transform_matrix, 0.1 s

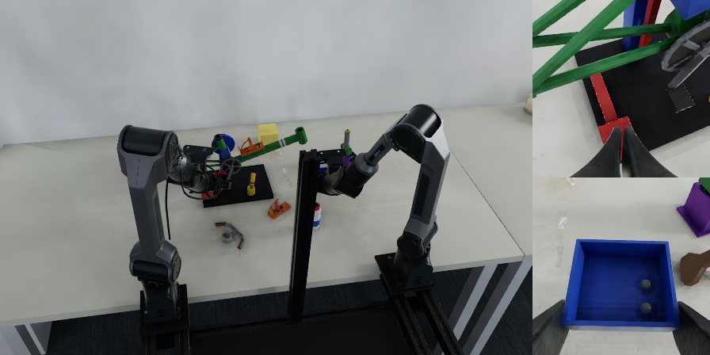R 304 -164 72, 74 0 -67, -2 -100 -2, 71. L 337 171 83, 63 -23 -75, -34 -94 0, 0. Camera -688 184 1000, 74 -13 -66, -16 -99 2
right matrix: 0.669 -0.022 0.743 0.304 -0.032 -0.999 -0.001 -0.164 0.742 -0.023 -0.670 0.072; gripper: 0.071
left matrix: 0.702 -0.340 0.626 0.337 -0.253 -0.940 -0.227 0.171 0.666 0.001 -0.746 0.083; gripper: 0.000

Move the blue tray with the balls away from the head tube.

right matrix: 0.666 -0.096 0.739 0.268 -0.076 -0.995 -0.060 -0.192 0.742 -0.016 -0.670 0.075; gripper: 0.031
left matrix: 0.702 -0.340 0.626 0.337 -0.254 -0.940 -0.227 0.171 0.666 0.000 -0.746 0.083
